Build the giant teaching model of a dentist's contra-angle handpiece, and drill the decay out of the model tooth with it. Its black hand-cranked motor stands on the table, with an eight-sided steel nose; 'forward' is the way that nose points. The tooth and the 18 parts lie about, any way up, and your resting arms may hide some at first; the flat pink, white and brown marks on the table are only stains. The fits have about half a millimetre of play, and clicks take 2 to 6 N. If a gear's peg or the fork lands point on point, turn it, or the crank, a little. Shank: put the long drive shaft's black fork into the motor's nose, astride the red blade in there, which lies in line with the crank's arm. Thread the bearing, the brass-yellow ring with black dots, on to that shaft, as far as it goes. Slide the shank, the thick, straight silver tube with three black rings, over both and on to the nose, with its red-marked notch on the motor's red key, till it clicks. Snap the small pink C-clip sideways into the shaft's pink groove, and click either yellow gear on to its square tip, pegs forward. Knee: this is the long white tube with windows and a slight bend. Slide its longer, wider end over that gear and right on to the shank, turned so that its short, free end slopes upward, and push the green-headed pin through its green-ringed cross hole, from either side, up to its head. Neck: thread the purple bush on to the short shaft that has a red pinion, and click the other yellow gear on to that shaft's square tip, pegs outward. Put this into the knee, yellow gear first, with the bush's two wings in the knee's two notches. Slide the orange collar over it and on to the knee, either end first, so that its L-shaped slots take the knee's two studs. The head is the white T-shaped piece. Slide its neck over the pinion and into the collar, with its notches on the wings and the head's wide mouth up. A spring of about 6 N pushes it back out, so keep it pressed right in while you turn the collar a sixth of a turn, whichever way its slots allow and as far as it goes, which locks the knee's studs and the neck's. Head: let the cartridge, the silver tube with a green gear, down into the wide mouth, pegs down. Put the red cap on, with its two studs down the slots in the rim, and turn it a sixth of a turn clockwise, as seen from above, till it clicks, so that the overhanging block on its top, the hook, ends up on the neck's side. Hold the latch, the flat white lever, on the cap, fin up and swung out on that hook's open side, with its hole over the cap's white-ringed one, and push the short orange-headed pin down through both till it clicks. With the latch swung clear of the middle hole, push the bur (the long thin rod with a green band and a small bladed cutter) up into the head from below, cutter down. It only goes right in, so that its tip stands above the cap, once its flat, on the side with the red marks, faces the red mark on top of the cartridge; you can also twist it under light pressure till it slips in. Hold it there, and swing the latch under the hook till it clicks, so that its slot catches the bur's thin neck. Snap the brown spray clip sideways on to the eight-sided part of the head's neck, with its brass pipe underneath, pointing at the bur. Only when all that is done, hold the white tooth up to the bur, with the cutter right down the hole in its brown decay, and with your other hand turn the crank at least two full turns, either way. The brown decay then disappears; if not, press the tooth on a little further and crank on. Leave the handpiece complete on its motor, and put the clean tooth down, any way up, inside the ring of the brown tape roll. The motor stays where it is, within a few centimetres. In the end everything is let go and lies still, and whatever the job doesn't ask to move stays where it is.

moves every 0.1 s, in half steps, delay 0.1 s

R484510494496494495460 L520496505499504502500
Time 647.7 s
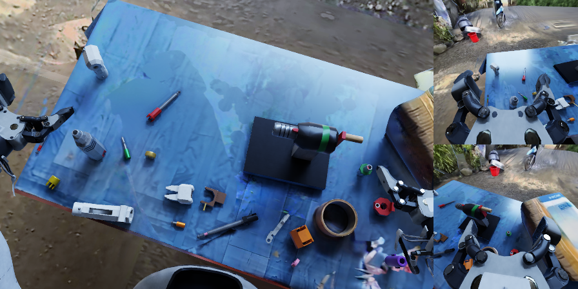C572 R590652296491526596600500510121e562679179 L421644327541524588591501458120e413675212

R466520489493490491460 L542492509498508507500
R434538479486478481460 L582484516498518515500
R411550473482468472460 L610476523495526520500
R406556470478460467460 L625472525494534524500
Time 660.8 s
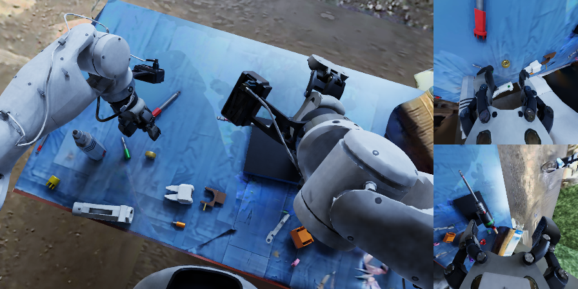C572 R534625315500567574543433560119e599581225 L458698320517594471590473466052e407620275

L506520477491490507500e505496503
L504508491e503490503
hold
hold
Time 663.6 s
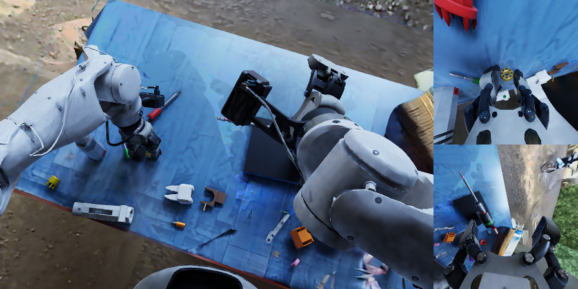C572 R534625316500567574543433560119e599582225 L459711313517593467593474474027e407622274

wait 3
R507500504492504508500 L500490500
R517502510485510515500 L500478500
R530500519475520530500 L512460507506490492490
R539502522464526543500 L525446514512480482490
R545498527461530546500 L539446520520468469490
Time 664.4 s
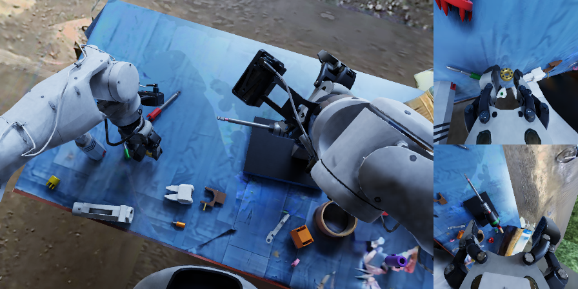C572 R538625318493579561562455565119e599583226 L462705314524593471593470480015e401620272

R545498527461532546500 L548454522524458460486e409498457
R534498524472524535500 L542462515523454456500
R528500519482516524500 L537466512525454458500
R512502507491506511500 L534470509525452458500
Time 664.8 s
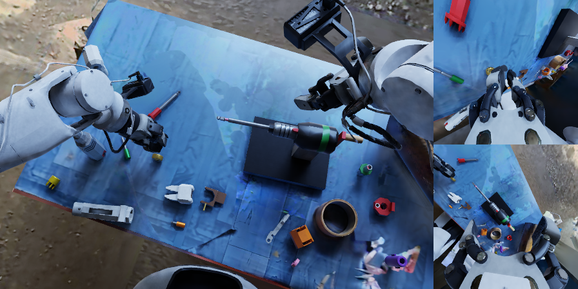C572 R545625322480587546580487559119e599585228 L472696319556583502583444501000e385621263

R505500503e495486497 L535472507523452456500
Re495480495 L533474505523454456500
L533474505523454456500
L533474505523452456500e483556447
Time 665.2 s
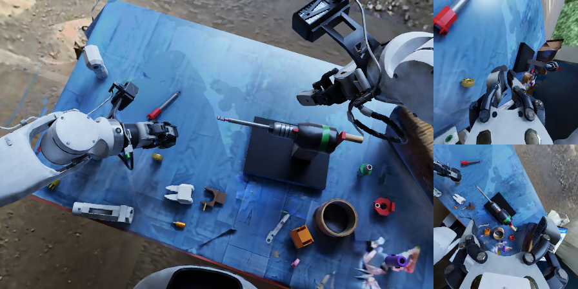C572 R546625323480587545581489558119e598584228 L479689323572558539558419513000e376629252

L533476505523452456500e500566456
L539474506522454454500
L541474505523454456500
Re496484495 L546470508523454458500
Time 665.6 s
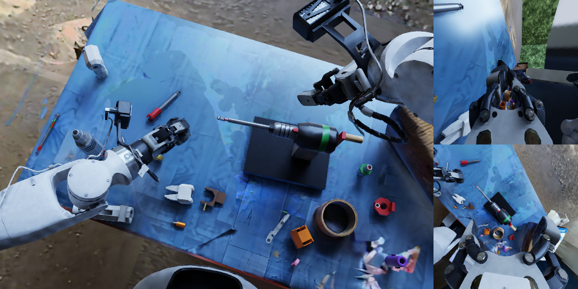C572 R546625323480587545581489558119e598583228 L486682327565525572525404511000e379642245

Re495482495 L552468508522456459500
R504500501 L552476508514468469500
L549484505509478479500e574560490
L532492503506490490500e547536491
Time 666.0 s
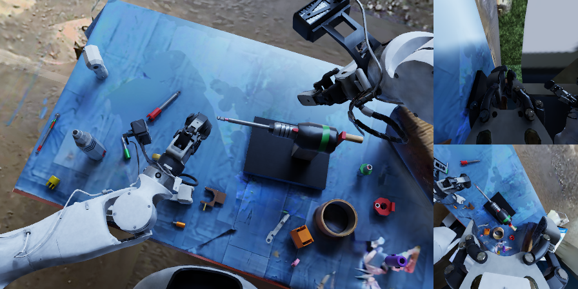C572 R546625323480587545581489558119e597582227 L496676328549501587501400501000e391655244

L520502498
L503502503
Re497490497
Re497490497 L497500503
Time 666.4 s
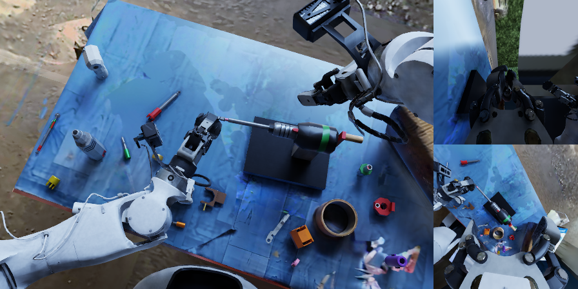C572 R546625323479587545581489558119e597581227 L499676328549501587499400501000e396659243

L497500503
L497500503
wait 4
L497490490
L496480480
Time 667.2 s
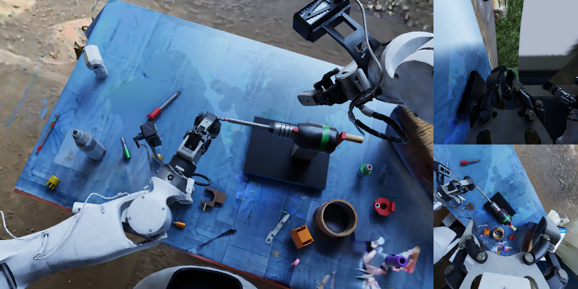C572 R546625323480587545581489558119e597580227 L499676328548501588499400501000e395658243

L484482465499506511540
L469492457496510524540
L456518462494518543540
L453536467491526557522
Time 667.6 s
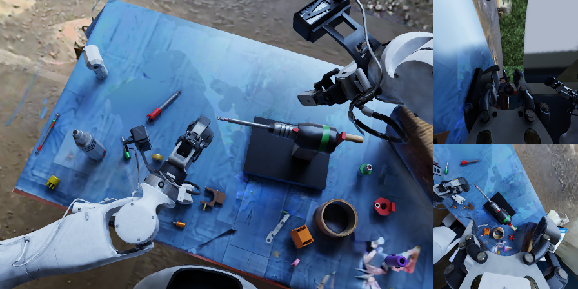C572 R546625323480587545581489558119e597580227 L493676320553512584517402503041e386652242

L450536477493528562510
L455532480493528562500e452440505
L459530480493526562500e467450509
L458526485493526562500
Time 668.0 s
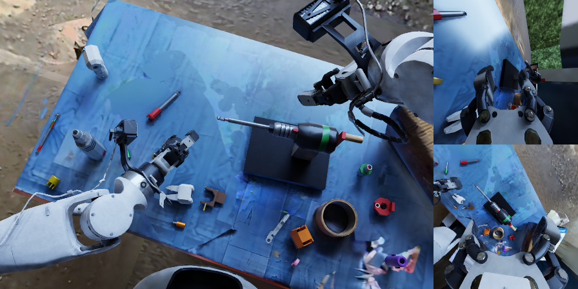C572 R546625323480587545581489558119e597580227 L483685316555544571561421502050e376640245

L460524484493528562500
L461526486493528564500
L460528484493528564500
L458528485493528562500
